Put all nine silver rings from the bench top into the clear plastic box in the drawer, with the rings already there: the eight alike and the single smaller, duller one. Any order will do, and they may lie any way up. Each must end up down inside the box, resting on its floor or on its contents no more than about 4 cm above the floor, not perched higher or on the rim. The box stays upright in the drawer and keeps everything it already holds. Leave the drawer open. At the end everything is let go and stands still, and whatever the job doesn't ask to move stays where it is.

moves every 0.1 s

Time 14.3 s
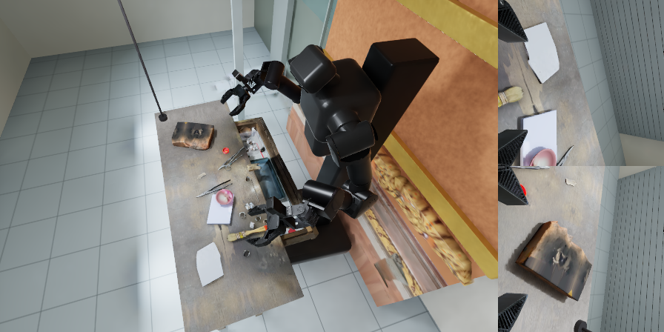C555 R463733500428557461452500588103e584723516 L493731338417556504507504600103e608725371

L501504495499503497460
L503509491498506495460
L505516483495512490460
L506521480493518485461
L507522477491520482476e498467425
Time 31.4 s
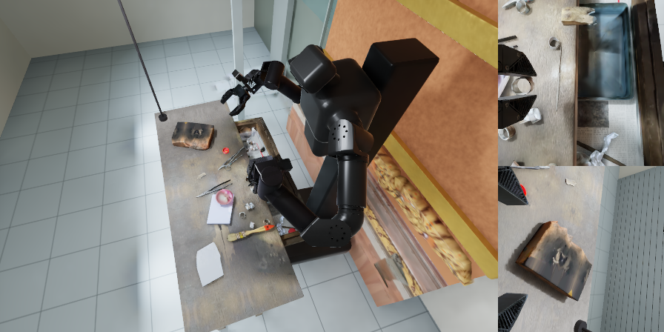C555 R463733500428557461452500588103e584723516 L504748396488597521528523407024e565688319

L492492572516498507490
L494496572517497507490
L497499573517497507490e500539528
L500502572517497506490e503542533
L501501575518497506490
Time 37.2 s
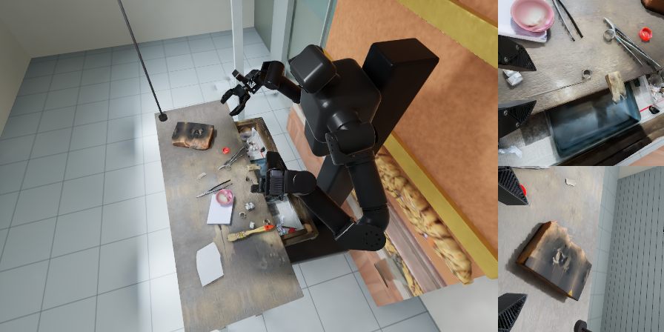C555 R463733500428557461452500588103e584723516 L511747385482591537598518504038e596696321

L524514432498484485500
L523519438498487487500
L521522447500489489500
L515519462500492492500
L510515475500495495500
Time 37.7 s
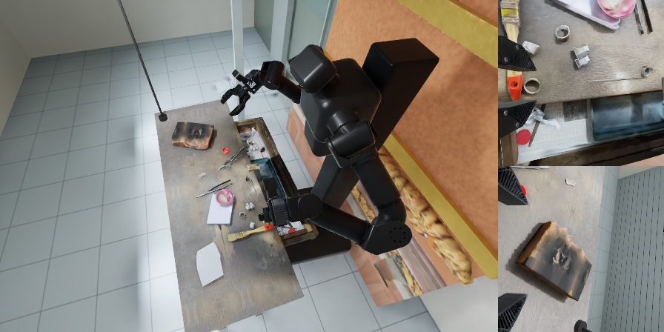C555 R463733500428557461452500588103e584723516 L519754359491594533598502521038e608690321

L505508489501498498500
L503504496
hold
hold
hold
L499506503500500499505
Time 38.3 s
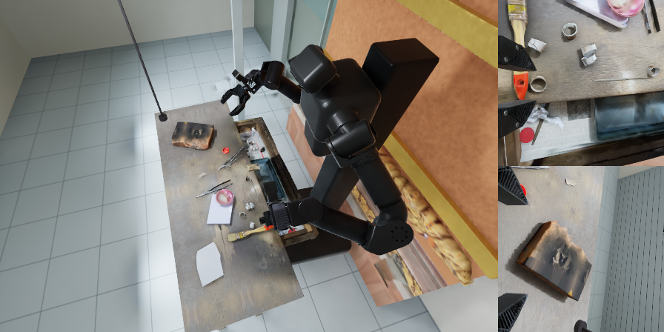C555 R463733500428557461452500588103e584723516 L520756358492594533597500523039e609691321

L498512506500500499505
L497520508
L497525509
L498523507
L498519505
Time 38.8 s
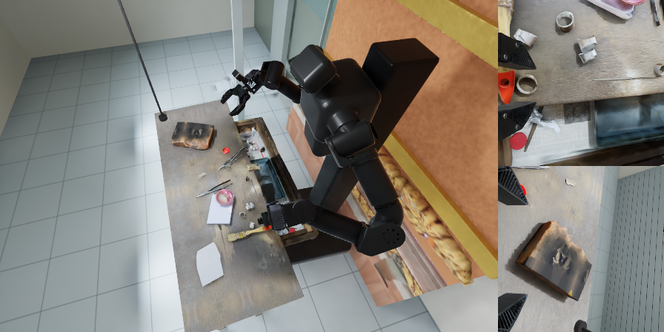C555 R463733500428557461452500588103e584723516 L519766361493594533597499522043e606693322

L498513503
L499509502
L499504501
hold
hold
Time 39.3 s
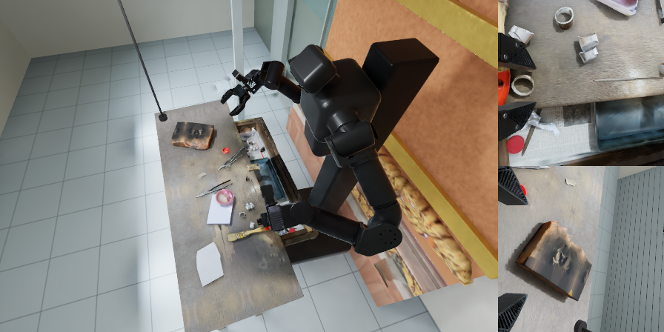C555 R463733500428557461452500588103e584723516 L518769362493594534597499522043e605694322

hold
L500500500500500501464
L500500500500500501464
L501500500500500500473
L500500500500500500481
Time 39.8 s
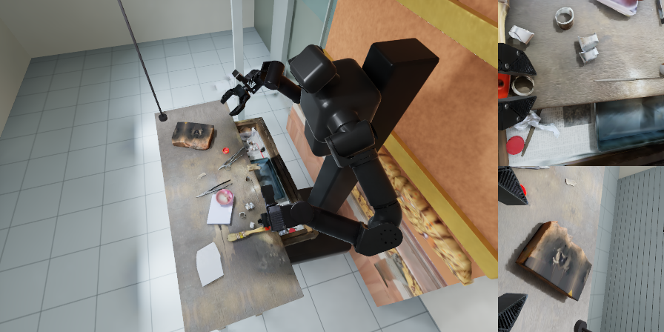C555 R463733500428557461452500588103e584723516 L518769362492594533597500523027e605694322

L500500500500500500481
L500500500500500500481
L500491501
L500483502
L496469513501499501490
L494460524503499501490
L485465544506499504490
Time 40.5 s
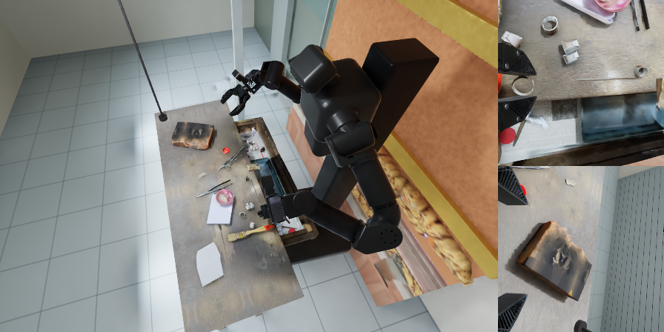C555 R463733500428557461452500588103e584723516 L517757369492593536597499525027e602695322

L478475557508498505490
L475484567511498504490
L470488568511498505490
L469491569512498506490
L471492570513498506490
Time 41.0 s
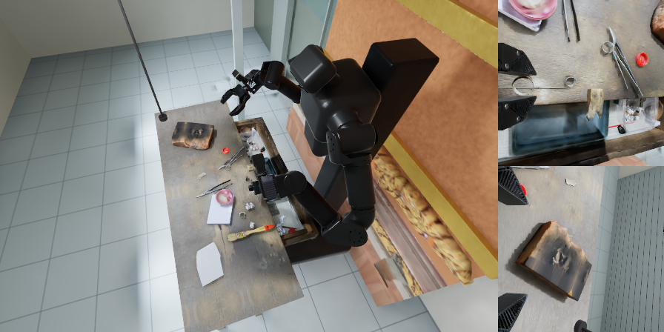C555 R463733500428557461452500588103e584723516 L505752401483584551595501530027e588710332

L474495569514497505490
L477497569514497504490
L481500570514496504490
L485501571514496504490
L494503573513497503490
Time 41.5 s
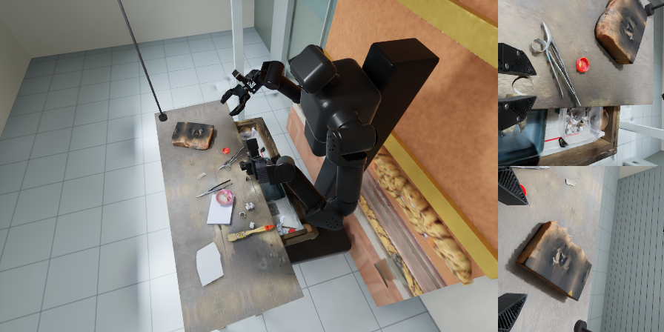C555 R463733500428557461452500588103e584723516 L494751435471568567593502538027e583724355

L500505573513498502490
L507508573512498502490
L511511572511497502490
L517515572510498501490
L519519569509499500490e514502530
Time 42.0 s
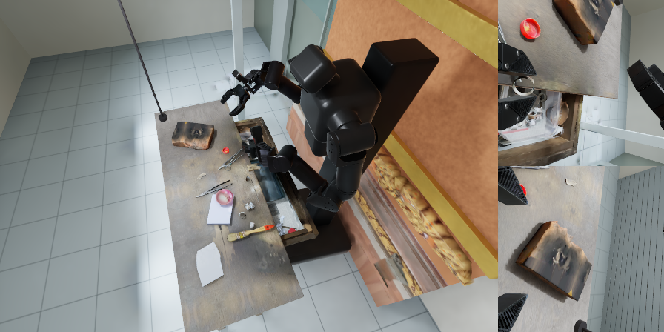C555 R463733500428557461452500588103e584723516 L496755470464553577591500542027e589730377

L518527566506500499490e503502526
L514533562
L506538556
L499540550
L493540537e471499515
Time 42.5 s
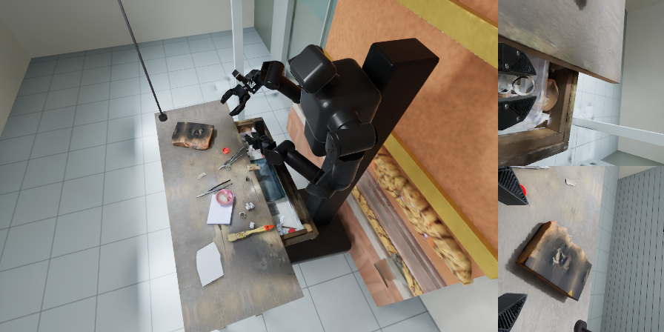C555 R463733500428557461452500588103e584723516 L499773498464550579590498543027e586730390

L492537530e466499508
L489531519
L491526517
L493517512
L494513506
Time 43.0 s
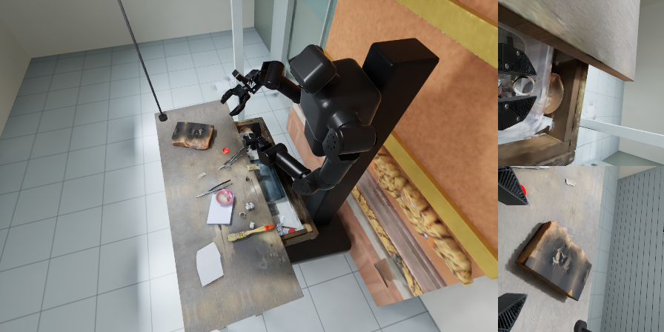C555 R463733500428557461452500588103e584723516 L496786507464550579590497543027e571729392

L496505503
L498502500
hold
hold
hold
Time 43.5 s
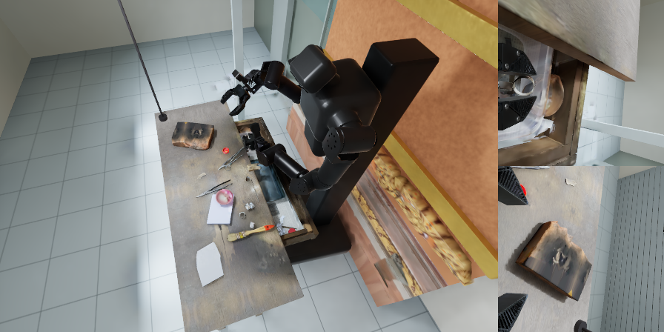C555 R463733500428557461452500588103e584723516 L495787507464550579591498542027e568728391

L500500500500500500514
L500500500500500500513
L500500500500500500510
hold
hold
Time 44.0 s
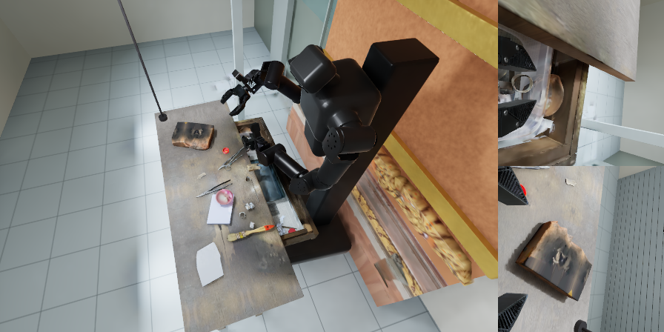C555 R463733500428557461452500588103e584723516 L495787507464550579591498542038e569729390

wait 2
L502494496
L504488492
L508475482
L511465473e509502463
L511458460e510500453
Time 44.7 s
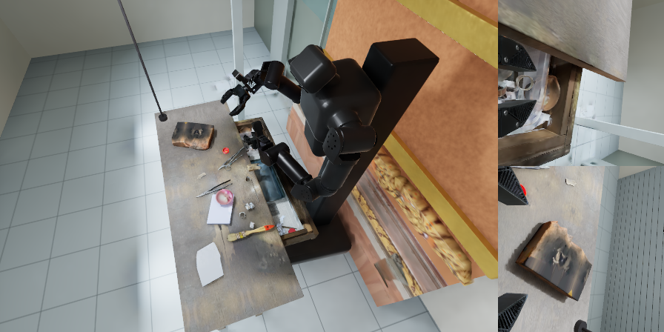C555 R463733500428557461452500588103e584723516 L499776499465550579591497542038e572729380

L512458452
L507464443
L504471439499500501500
L498481433495501500500
L497484432493504499500
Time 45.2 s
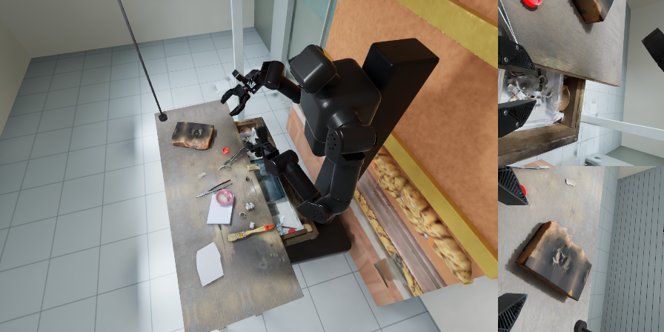C555 R463733500428557461452500588103e584723516 L503761471468553578592498539038e577725356

L492487430491505500500
L490489429490505500500
L491492429488506500500e497473459
L492493428487506500500e497471461
L493494429487506499500
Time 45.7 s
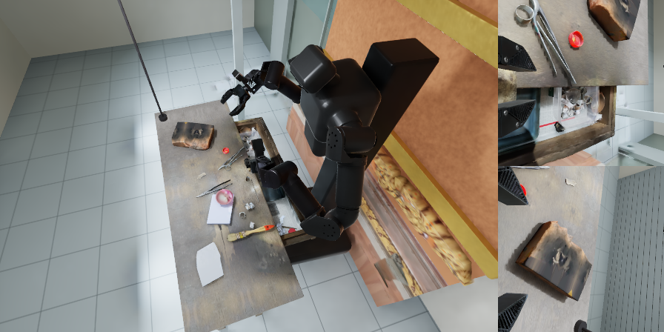C555 R463733500428557461452500588103e584723516 L502756437479568570596501528038e575711335

L494496428487507499500
L493496428487507500500
L495497427486508499500
L495499426486507499500
L495498427486507499500e508466479
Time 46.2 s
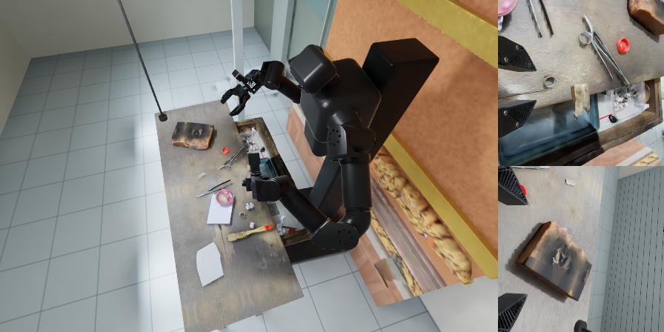C555 R463733500428557461452500588103e584723516 L502755403492582556599502512038e575692318

L497499427486506499500e510470483
L497499429488506499500
L499500428489506498500
L498499426489505499500
L499499433491503500500
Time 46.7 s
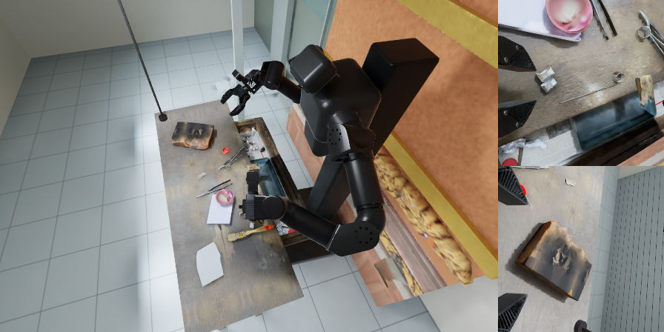C555 R463733500428557461452500588103e584723516 L502755369500592540600501499038e580678312

L500500440492502499500
L501500457495501499500
L499499472497501500500
L499499486
L499500494
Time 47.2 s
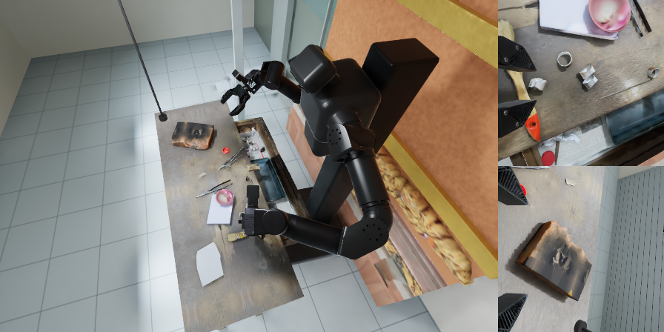C555 R463733500428557461452500588103e584723516 L502755353501594534600500496038e582673310

L499499498
L499499498
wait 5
L500506504
L500512507
L501521512
L501527514
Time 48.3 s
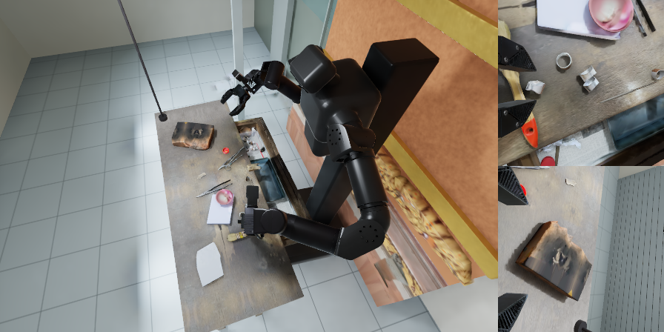C555 R463733500428557461452500588103e584723516 L501760355500594533600501496038e582676311

L502526512
L502522509
L502515505
L502511505
L501506503
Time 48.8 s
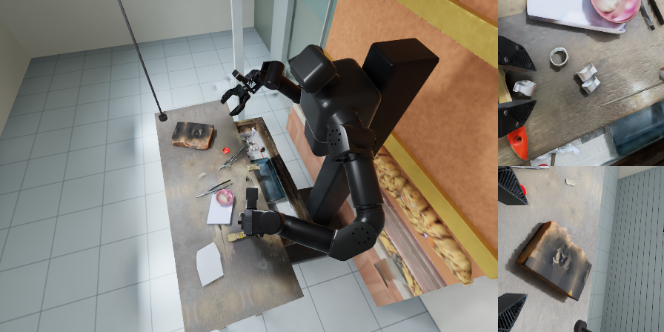C555 R463733500428557461452500588103e584723516 L501767357501594534600500497038e580681312

L502503503
L502502502
L502502502
L502501502
L501501502
L501501501
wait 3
L500500501500500500469
L500500501500500500469
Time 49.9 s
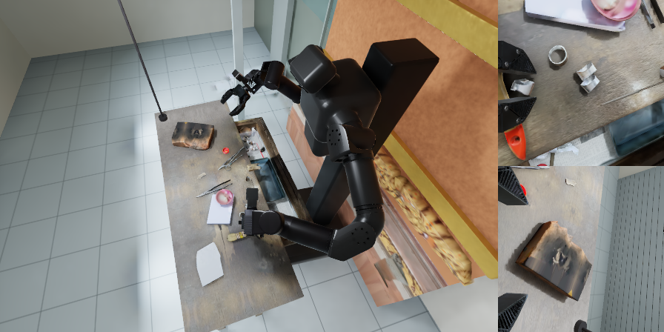C555 R463733500428557461452500588103e584723516 L502768358501594534600500496024e580681313

L500500500500500500477
L500500500500500500491
L500500500500500500491
L500500500500500500491
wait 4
L500491501
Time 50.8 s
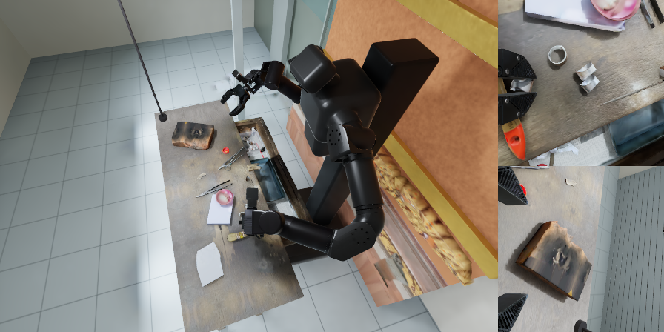C555 R463733500428557461452500588103e584723516 L502768358502594534600500496017e580681313

L500483502
L498471515502497500490
L496463528504495500490
L496472550507494501490
L495486563509492501490
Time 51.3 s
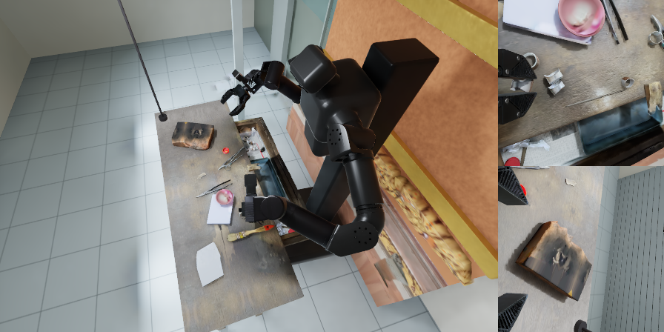C555 R463733500428557461452500588103e584723516 L501756372499591541600499506017e579682313

L498494574512491500490
L498497574513489500490
L499498574513488500490e493548528
L500498575514488499490e497554536
L502498578516488499490
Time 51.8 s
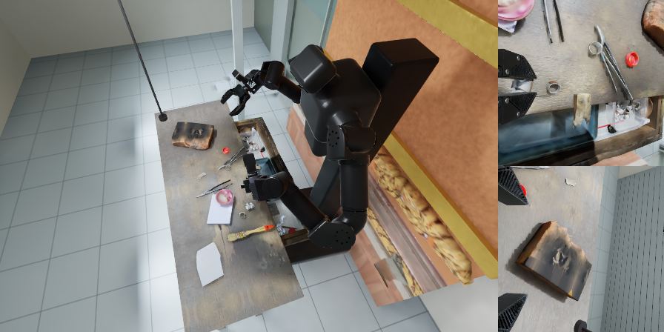C555 R463733500428557461452500588103e584723516 L499756408488581558596495527017e575702326

L503499576516487499490
L505500575516487498490
L506501575516487498490
L508504575515488498490
L511506575514489498490
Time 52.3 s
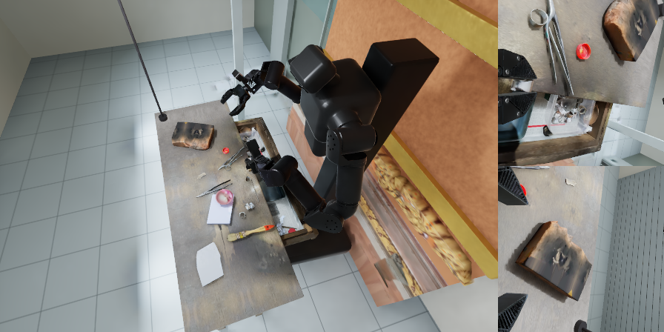C555 R463733500428557461452500588103e584723516 L500757444472565571587486547017e581723351

L512511574512490497490
L513514573510492497490
L511520571507495498490
L508525569505498498490
L502534561
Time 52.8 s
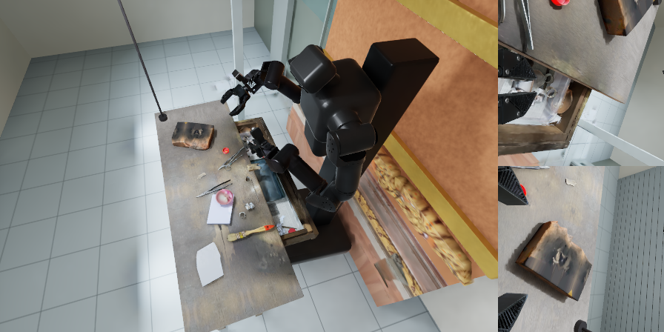C555 R463733500428557461452500588103e584723516 L503766478465556575581477554017e587730376

L496538553
L492539540
L490536532
L490532522e477499511
L492526517e476498506
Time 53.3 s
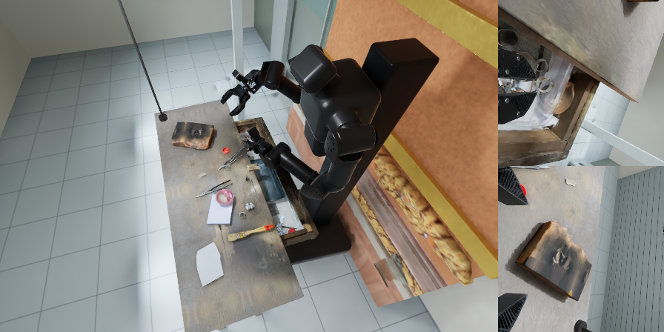C555 R463733500428557461452500588103e584723516 L499784496466555576581476554017e580730388

L492519509
L494513507
L497506504
L499502501e493500496
Le494500495
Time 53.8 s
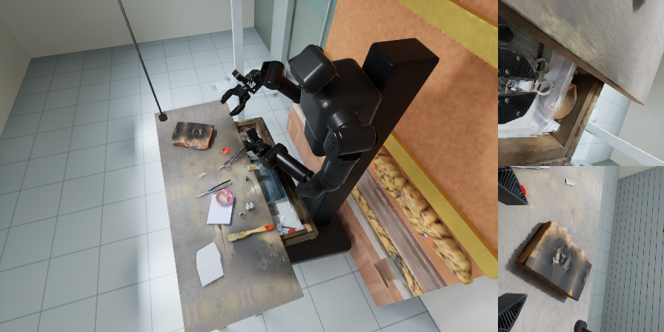C555 R463733500428557461452500588103e584723516 L498788499466556576581476554017e576730389

L498501498
L498501498
L499501499
hold
hold
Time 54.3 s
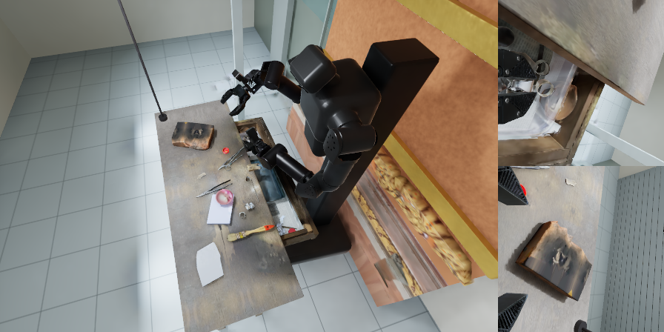C555 R463733500428557461452500588103e584723516 L498788499466556576581477554017e575730389

L500500499500500500523
L500500500500500500523
L500500500500500500518
L500500500500500500507
hold
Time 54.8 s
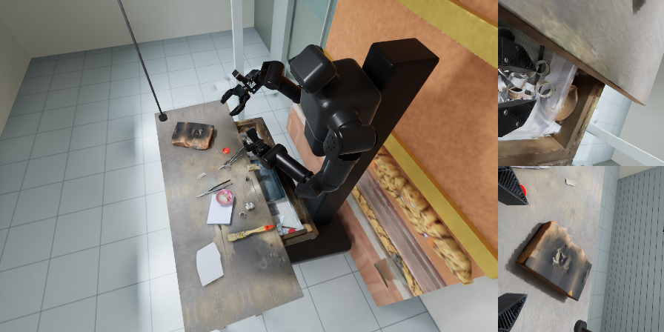C555 R463733500428557461452500588103e584723516 L498788499466556576581477554038e575730388

hold
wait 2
L502493496
L504486492
L507471482
L510461473e508501468
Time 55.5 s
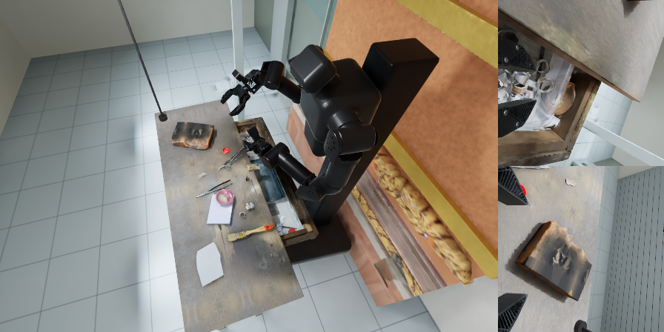C555 R463733500428557461452500588103e584723516 L500780494467556576581476554038e577730383

L509451464e508499462
L509449457
L502451449498502503500
L498458443497505503500
L491468436493515506500
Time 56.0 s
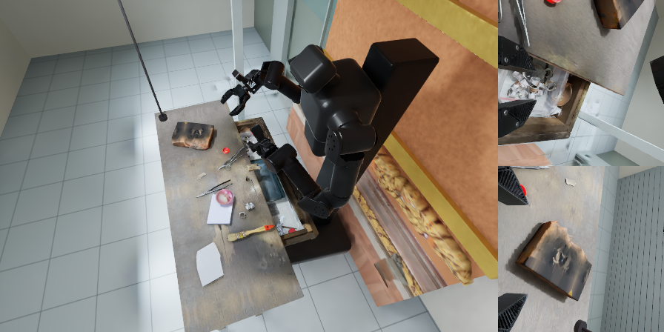C555 R463733500428557461452500588103e584723516 L505758472473557577586478547038e577726363

L486476433489524509500
L482486432485527512500
L483489437485528513500
L486494441485529512500
L487498442484528511500
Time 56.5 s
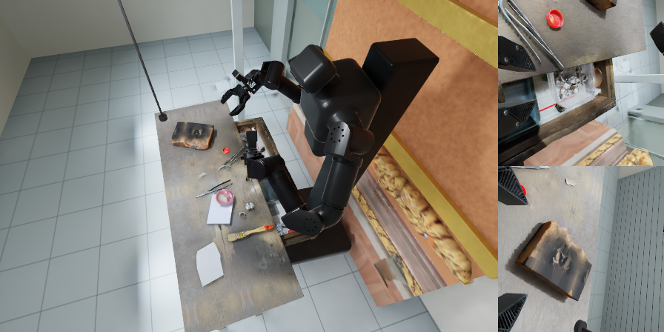C555 R463733500428557461452500588103e584723516 L502752443501571570600500499038e556706335

L489499445484528511500
L492498448485529511500
L493499448486528510500e490474487
L493499448486528510500e493480491
L495501449486528509500
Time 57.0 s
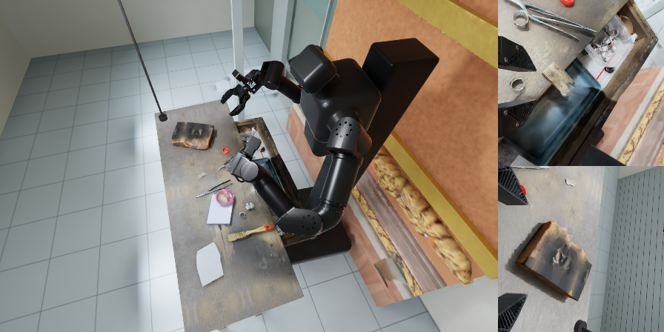C555 R463733500428557461452500588103e584723516 L501751417519588544583510446038e549690326

L496502448486528509500
L496503444486528509500
L497504441486528509500
L497507442488524508500
L497509444490521507500
